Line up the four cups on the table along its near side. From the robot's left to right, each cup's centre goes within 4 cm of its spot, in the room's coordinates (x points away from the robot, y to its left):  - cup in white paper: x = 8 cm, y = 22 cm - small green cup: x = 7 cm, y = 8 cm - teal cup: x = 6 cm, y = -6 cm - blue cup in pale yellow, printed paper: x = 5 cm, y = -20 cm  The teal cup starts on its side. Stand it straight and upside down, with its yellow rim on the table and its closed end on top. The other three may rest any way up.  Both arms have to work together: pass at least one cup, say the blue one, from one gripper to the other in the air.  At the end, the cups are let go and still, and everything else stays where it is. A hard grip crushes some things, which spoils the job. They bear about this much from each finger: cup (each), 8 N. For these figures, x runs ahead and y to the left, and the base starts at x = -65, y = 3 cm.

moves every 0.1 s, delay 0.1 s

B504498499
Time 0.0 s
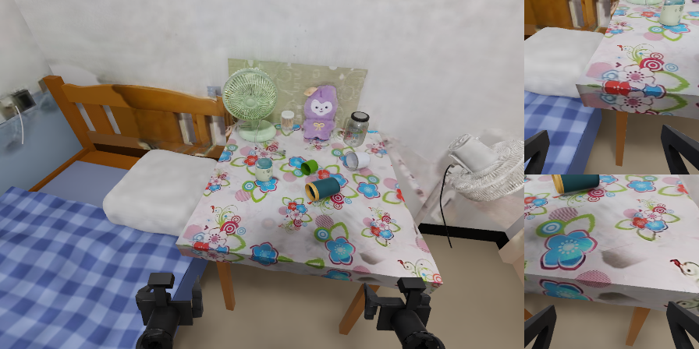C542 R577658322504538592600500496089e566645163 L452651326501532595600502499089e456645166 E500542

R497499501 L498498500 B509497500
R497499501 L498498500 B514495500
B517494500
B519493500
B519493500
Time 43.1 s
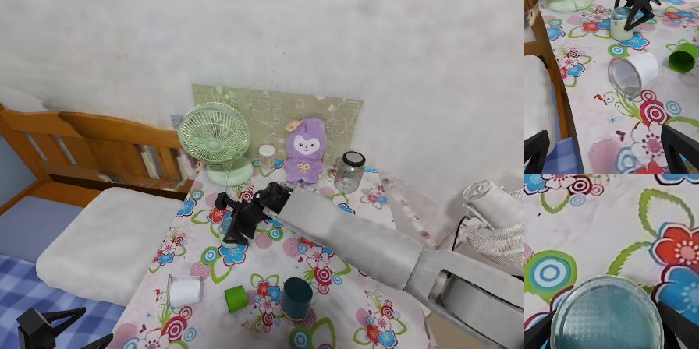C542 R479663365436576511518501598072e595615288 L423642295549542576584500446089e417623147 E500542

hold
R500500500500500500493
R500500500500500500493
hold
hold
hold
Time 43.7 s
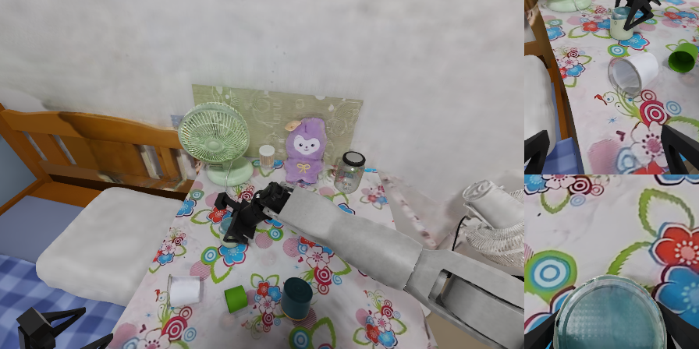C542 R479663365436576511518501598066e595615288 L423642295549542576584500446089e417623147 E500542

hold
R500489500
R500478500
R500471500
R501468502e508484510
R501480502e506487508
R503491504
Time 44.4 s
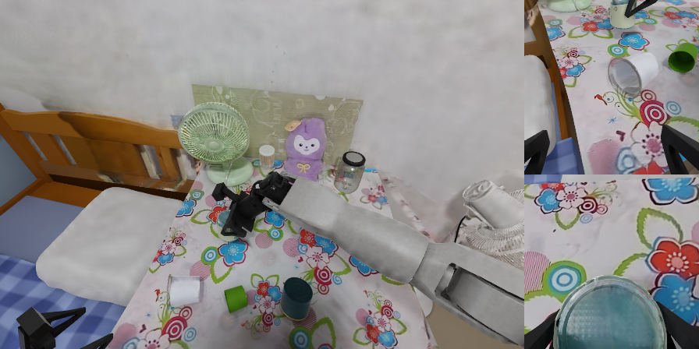C542 R478652365436576510518502598066e597612290 L423642295549542576584500446089e417623147 E500542

R502500501
R502504499
R502503499
hold
hold
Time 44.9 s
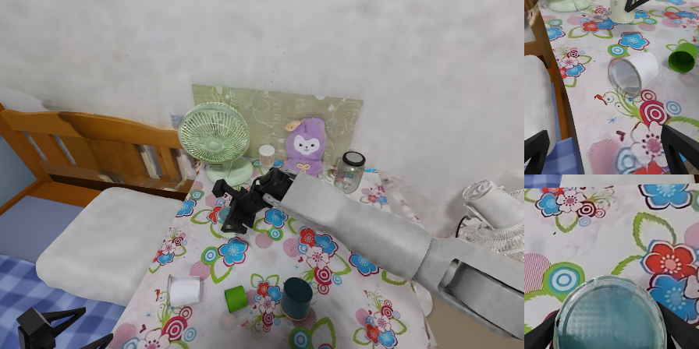C542 R478651365436576511518501598066e598611291 L423642295549542576584500446089e417623147 E500542

hold
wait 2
R512500500
R524500499500501500500
R547500499500503499500
R562502497499505499500
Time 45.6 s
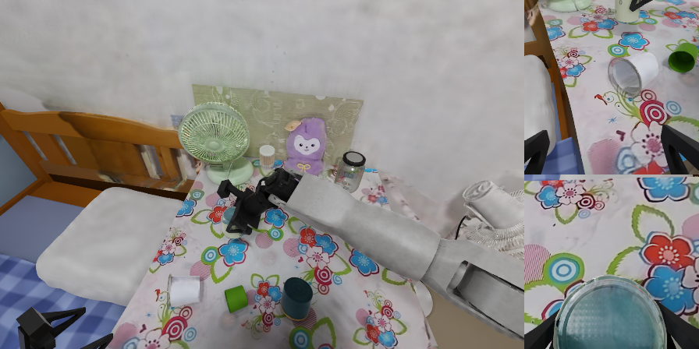C542 R484651364437576512518500598066e603610289 L423642295549542576584500446089e417623147 E500542

R571502491499506500500
R573502484500506500500
R570504471500505500500e563495460
R569503464500505500500e564492455
R571501457500506500500e565489448
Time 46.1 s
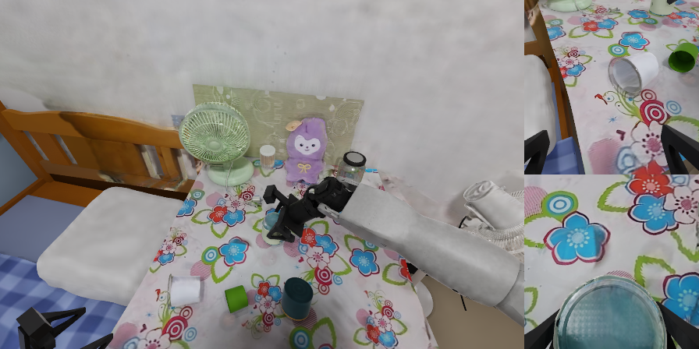C542 R513651358438576517527501596066e627609276 L423642295549542576584500446089e417623147 E500542

R574501452499507499500e567485441
R575500445500507499500e568480434
R575501437499507499500e568473428
R571501427499507500500e567467423
R569501420500507500500e566459418
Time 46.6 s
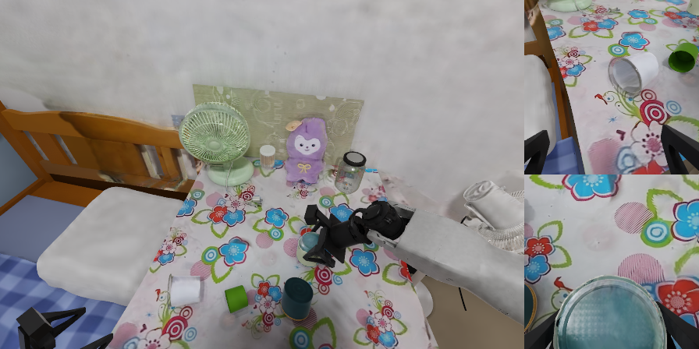C542 R536651342440577522534501594066e649604256 L423642295549542576584500446089e417623147 E500542

R560501416500506499500e560455420
R553502414499506499500e554451423
R543508421499505499500e544456433
R534515430499504500500e534461444
R524525449499503500500e521477461
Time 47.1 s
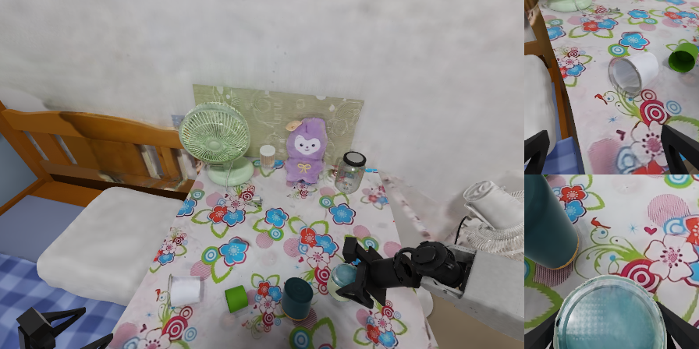C542 R553652319441576526541500591066e665594236 L423642295549542576584500446089e417623147 E500542

R514532469e508494477
R504527489
R496517498
R495506502
R497502501
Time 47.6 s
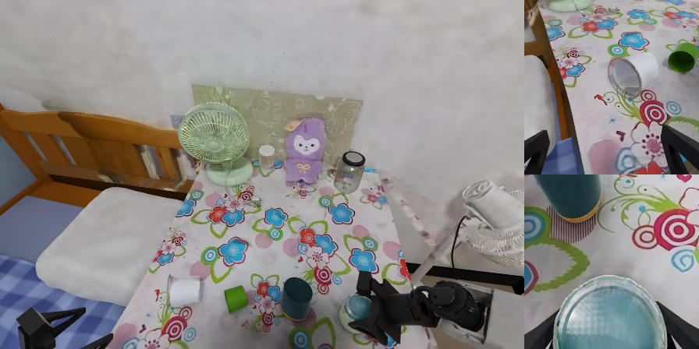C542 R558663308442577527543501590066e669590226 L423642295549542576584500446089e417623147 E500542

hold
hold
R500499501500500500524
R501498501500500500524
R505492498500500500514
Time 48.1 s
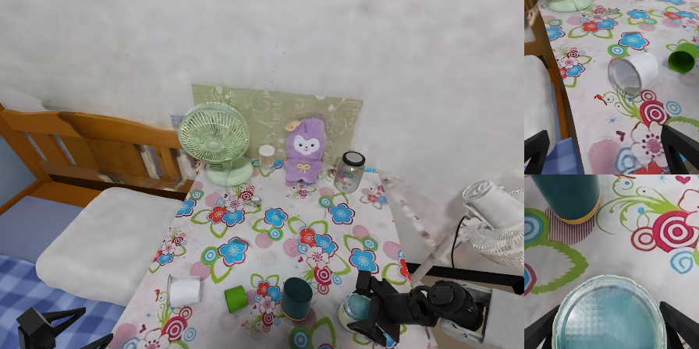C542 R558663309442577527543501590082e669590226 L423642295549542576584500446089e417623147 E500542

R510485495
R518474491
R525468490
R527462488
R528459489
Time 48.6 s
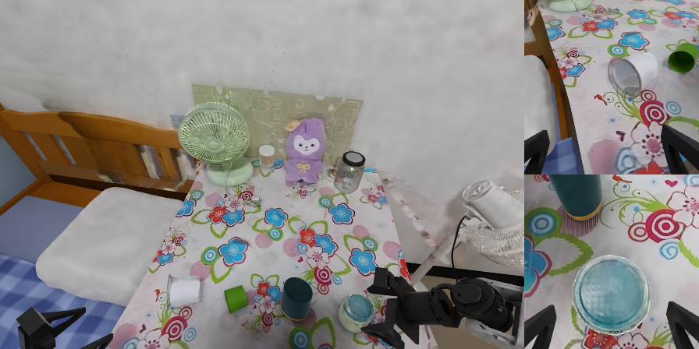C542 R564653305442577527543501590089e673579222 L423642295549542576584500446089e417623147 E500542

R524461490
R521465492
R515475494
R510481496
R504490498
